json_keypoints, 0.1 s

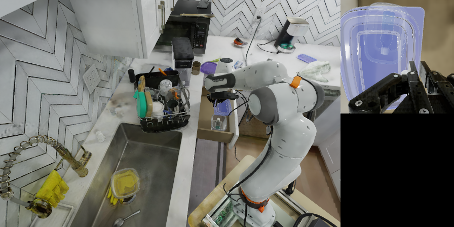R 481 -281 16, -1 -1 -100, 72 70 -1, 12. Camera 51 477 872, 50 -42 -76, -64 -76 0
{"arm": {"points": [481.9, -279.8, 136.2, 469.1, -292.0, 16.4, 492.1, -269.7, 16.0]}}

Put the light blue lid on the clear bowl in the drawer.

{"arm": {"points": [470.9, -279.1, 86.6, 463.5, -284.8, -33.4, 479.1, -272.2, -33.3]}}
